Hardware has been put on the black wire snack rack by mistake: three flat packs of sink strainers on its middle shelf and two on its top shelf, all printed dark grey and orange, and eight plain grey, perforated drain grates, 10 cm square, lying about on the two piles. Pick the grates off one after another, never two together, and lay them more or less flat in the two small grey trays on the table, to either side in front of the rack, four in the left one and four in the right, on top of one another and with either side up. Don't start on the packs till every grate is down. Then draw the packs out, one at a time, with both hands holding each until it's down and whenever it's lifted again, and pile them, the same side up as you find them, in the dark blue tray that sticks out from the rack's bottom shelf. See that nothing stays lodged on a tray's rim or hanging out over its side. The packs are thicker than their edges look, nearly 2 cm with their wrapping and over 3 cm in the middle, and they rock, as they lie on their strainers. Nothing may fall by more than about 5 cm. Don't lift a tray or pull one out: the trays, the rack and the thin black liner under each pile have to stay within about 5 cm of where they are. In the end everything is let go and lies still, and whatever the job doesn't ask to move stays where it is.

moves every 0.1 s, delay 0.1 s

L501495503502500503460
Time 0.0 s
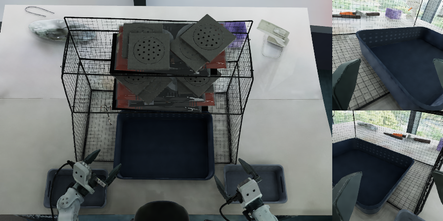C567 R546747315449513585585490552082e567749229 L460763326559507580580482443083e440760243

L502489506504500506460
L504480512508500511460
L505475515510501514480
L505471517512501516492
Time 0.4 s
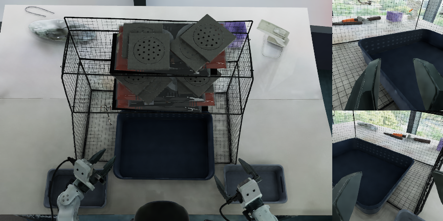C567 R546747315449513585585490552082e567749229 L461756329559506581581494441030e438759246

L506469518512500518500
L506467518513499519500
L506467517512499519500
L504467515512499519500
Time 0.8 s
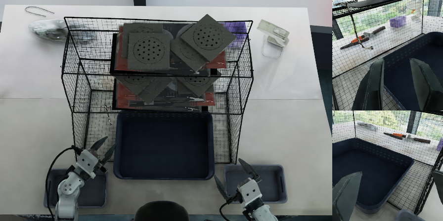C567 R546747315449513585585490552082e567749229 L463744336558506581579521442029e434755254

L504466514512498519500
L504466513513498519500
L504465512513497519500
L503465512512497519500
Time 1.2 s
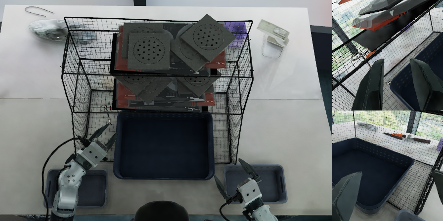C567 R546747315449513585585490552082e567749229 L465731340556507582571548448029e430749262

L503464511512497519500
L502465511511496519500
L502465510511496519500
L502464509512496520500
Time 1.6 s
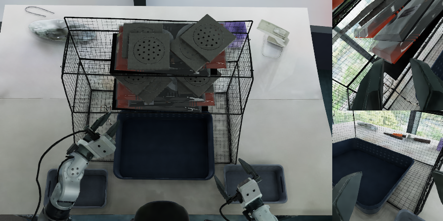C567 R546747315449513585585490552082e567749229 L468719343554508584559568456029e427741269

L501464508511496520500
L500464507511494519500
L500464506510494519500
L500465504510494519500
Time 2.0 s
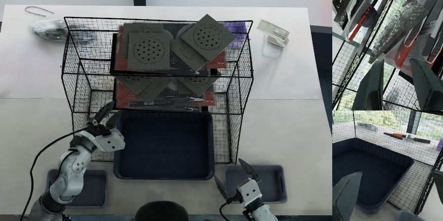C567 R546747315449513585585490552082e567749229 L471703344550508586537588470029e426727276

L500466503510493519500
L500467502510492519500
L500467502510492519500
L501468505509491518500
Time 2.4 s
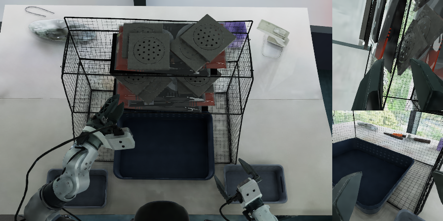C567 R546747315449513585585490552082e567749229 L475690343545508589514598483029e428716280

L502470509508491517500
L502478513506492512500
L500486516503493508500
L499491516502495504500
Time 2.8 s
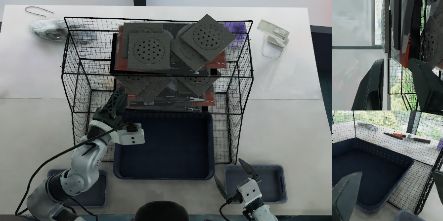C567 R546747315449513585585490552082e567749229 L478683345539509592498600490029e432708283

L498490513503496502500
L496491510502497500500
L497490508503497499500
L497489508503497499500
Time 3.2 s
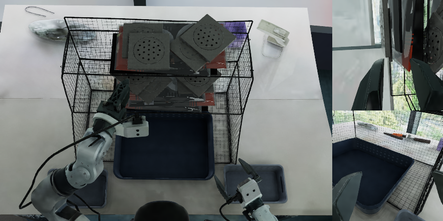C567 R546747315449513585585490552082e567749229 L479683349537511592494599490029e434707286

L497489506503498499500
L497489506503498498500
L498489507503498498500
L497489505503498498500
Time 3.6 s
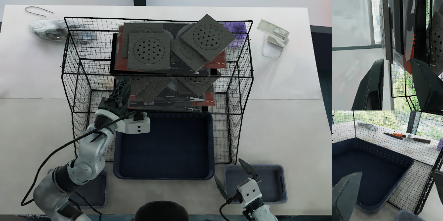C567 R546747315449513585585490552082e567749229 L480683351537512592494599490029e435707287

L495489503503498498500
L495489501503498498500
L495489501503498498500
L495489501503498498500
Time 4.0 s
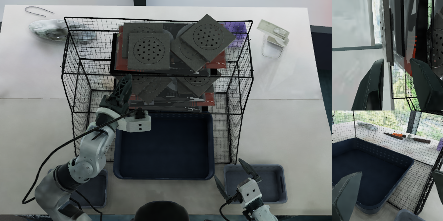C567 R546747315449513585585490552082e567749229 L481683352537511592494599490029e436707288

L495489501503498498500
L496491500502498499500
L498494500
L499497500
